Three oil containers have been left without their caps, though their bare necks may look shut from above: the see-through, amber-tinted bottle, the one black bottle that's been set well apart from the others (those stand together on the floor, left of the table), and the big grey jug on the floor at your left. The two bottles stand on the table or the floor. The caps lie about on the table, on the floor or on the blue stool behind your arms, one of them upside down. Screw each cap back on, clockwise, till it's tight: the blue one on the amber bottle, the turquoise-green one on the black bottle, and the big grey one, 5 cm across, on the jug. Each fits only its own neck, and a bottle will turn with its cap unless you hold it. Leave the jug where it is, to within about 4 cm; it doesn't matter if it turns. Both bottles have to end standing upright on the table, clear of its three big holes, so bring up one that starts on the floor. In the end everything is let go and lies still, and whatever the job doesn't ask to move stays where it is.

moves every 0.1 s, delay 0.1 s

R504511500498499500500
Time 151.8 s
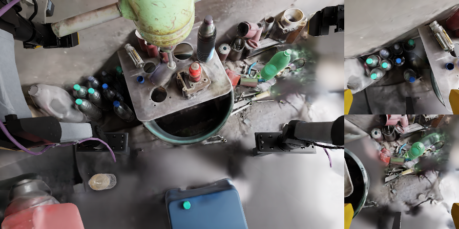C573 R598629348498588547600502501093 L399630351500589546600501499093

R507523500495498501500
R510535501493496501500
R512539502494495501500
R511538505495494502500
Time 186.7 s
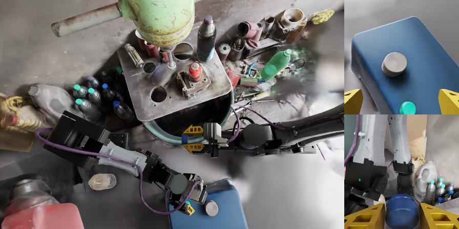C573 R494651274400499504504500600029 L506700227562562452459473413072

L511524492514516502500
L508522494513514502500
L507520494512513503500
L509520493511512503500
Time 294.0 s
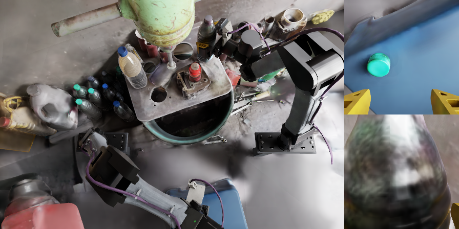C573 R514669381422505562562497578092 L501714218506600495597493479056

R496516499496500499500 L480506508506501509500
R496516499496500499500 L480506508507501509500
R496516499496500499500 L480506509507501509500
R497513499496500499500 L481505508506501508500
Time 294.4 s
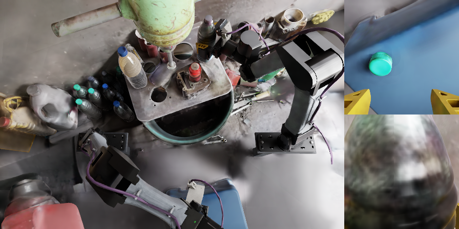C573 R514671380422506562562498578092 L500714217504600496598495479056

R499507500 L484503508505501507500
R500503500 L489501507504501505500
L493501505503500503500
L496501503
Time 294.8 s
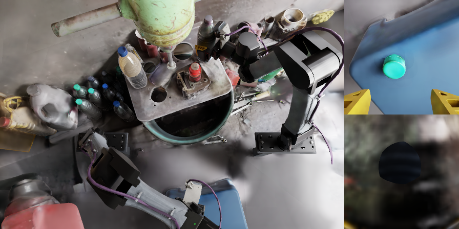C573 R513673380422507562562499578092 L496715219498600499598502478056

hold
hold
hold
hold
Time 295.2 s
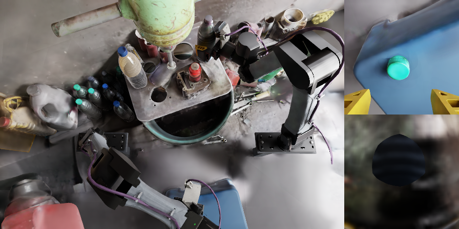C573 R513673380422508562562499578092 L496715219497600500598503478056

hold
R500500500500500500491
R500500500500500500491
R500500500500500500482
R500500500500500500482
R500500500500500500482
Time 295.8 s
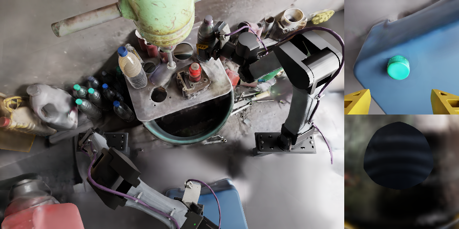C573 R513673380422508562562499578077 L495715219497600500598503478056

R501500501500500500482
R501500501500500500482
R501500501500500500491
R501500500500500500491
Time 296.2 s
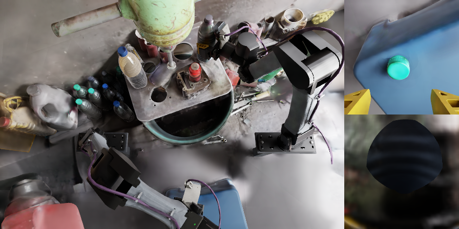C573 R513673380422508562562500578068 L495715219497600500598503478056

R501500500500500500491 L500505501
L499510502
L499516502
L501520500
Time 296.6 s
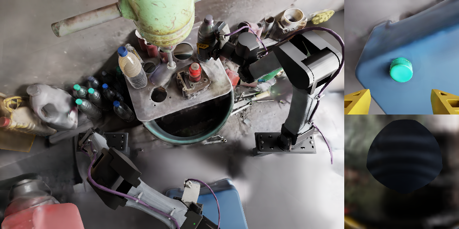C573 R513673380422508562562500578068 L494716220496600501597504478056

L503518499
L504517498
L505514498
L505513498
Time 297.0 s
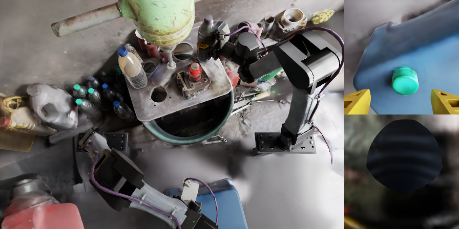C573 R513673380422508562562500578068 L494721220495600501597505478056

L504511498
L504512499
L504512499
L503510499
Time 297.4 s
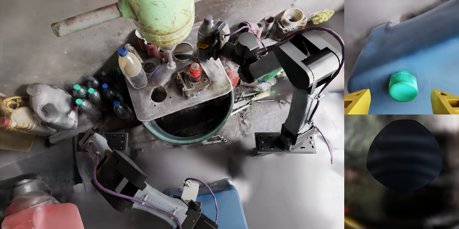C573 R513673380422508562562500578068 L494724220496600501597504478056

L503509499
L503508499
L503507499
L503506499
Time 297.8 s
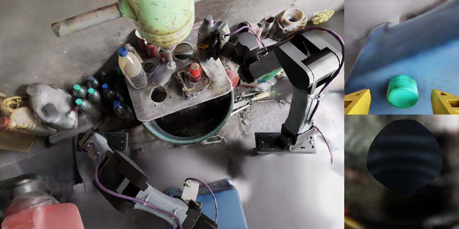C573 R513673380422508562562500578068 L494725220496600501598504478056

L503505499
L503505499
L503505499
L503504499
L503503499
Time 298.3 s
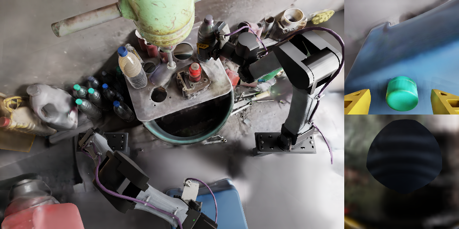C573 R513673380422508562562500578068 L494726220497600501598504478056

L502502500
hold
hold
hold
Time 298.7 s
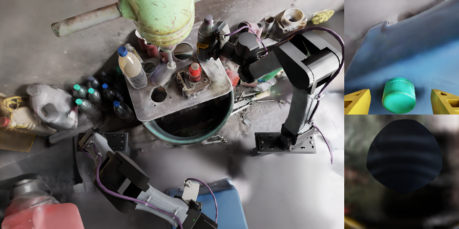C573 R513673380422508562562500578068 L495727220497600500598502478056

hold
hold
L500500501500500501491
L500500500500500501491
L500500500500500501482
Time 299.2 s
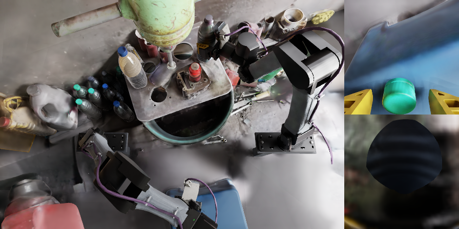C573 R513673380422508562562500578068 L495727220497600500598503478050

L500499499500501500482
L500498499499501500482
L500498499499500500482
L500498499499500500482
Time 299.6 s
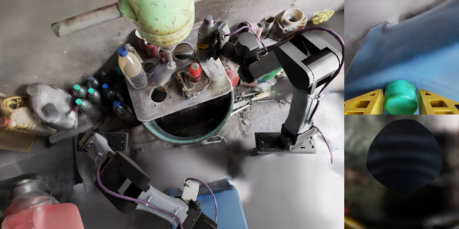C573 R513673380422508562562500578068 L494727220497600500598503478030

L500498499500501500482
L501498499500501500491
L501498499500500500491
L501498500500500500491
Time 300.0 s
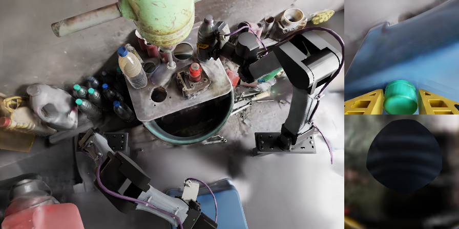C573 R513673380422508562562500578068 L494727220497600500598503478030

L501498499
L501498499
L500498499
L501498500
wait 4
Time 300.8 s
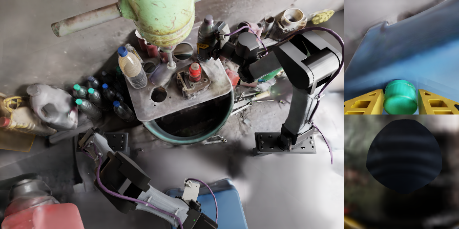C573 R513673380422508562562500578068 L495727220497600500598503478030

hold
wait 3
R502494496500499498490 L499490502
R505489492499498496490 L499480505
R513475482501497493490 L498465513500497500490
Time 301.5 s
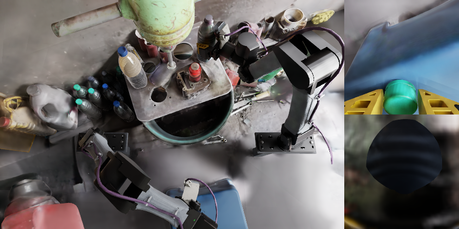C573 R513673380422509562562499579068 L494727220496600501597504478030

R520462473504495491490 L498449519500495500490
R525450462508493491490 L498434528499492499490
R526436457514492493490 L495429537500490500490
R518432456516490497490 L490439538501490501490
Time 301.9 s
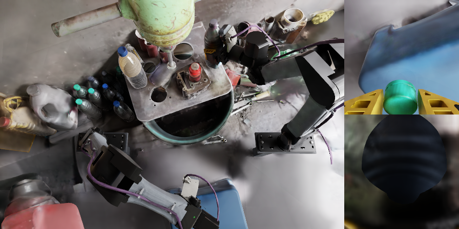C573 R520673373423521560561499579068 L494718223496600501598505480030

R509431458517489501490 L487450537502491502490
R504438460516489503490 L484459534502492502490
R501452471513491503490 L485472525502494502490
R499456468511491505490 L487469524501493501490
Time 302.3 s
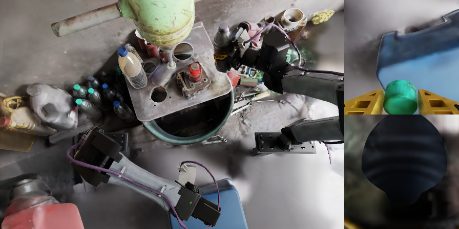C573 R527661358420523556556493583068 L493700234496600501599505488030

R496454465511491507490 L489465525501492500490
R496450456511490508490 L488460530500491499490
R494449467513491509490 L490467525500492498490
R488450465512489510490 L489466525500493498490
